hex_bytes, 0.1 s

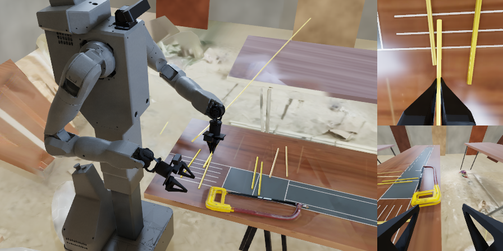R -1 1175 1292, 87 37 -32, -35 1 -94, 89. L 118 1284 1650, -10 95 -30, -93 2 38, 7. Camera 1298, 0 56 83, 100 0 0

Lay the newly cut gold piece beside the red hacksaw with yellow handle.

8008008008008008000288158077C9800800800FFF
